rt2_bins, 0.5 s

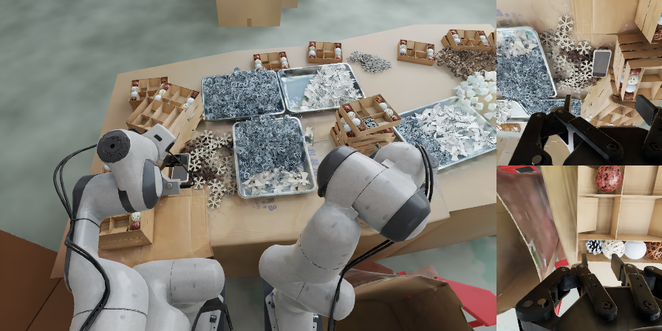R 313 -561 87, -2 -2 -100, 99 -13 -2, 38. L 342 234 388, 46 -1 -89, -3 100 -3, 88. Camera -154 -38 1142, 54 2 -84, 0 -100 -2

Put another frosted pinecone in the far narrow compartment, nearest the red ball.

0 159 173 129 127 127 128 144 128 128 128 128 128 128 0
